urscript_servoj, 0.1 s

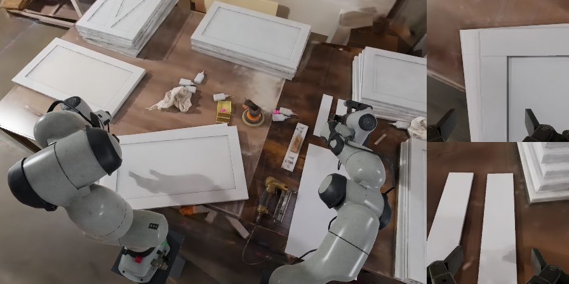R joints -13 72 10 -58 -6 164 -8, 903 -382 35, 58 1 -81, 1 -100 0, 88. L joints 16 0 35 -147 1 146 23, 283 637 127, 0 0 -100, 45 -89 0, 88. Camera -43 -15 1203, 44 17 -88, 36 -93 0
servoj([-0.2264, 1.2514, 0.1760, -1.0140, -0.1096, 2.8602, -0.1380]) # right
rq_move(0) # right
servoj([0.2729, -0.0081, 0.6103, -2.5733, 0.0231, 2.5529, 0.3937]) # left
rq_move(0) # left

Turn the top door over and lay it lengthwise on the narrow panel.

servoj([-0.2177, 1.0926, 0.1577, -1.1995, -0.1141, 2.8500, -0.1080]) # right
